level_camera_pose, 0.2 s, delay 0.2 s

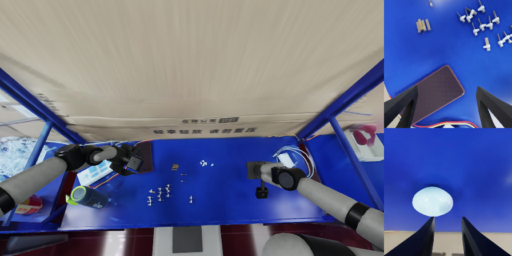R 282 751 238, -1 90 44, -100 0 -4, 30. L -213 675 224, 47 88 -2, -38 18 -91, 65. Camera 800, 1 86 51, 100 -1 0
R570688310499590544400500496030 L447669306547588498462518409065

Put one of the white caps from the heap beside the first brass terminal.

R548688313508598520407500537023 L447669306547589498462518409067
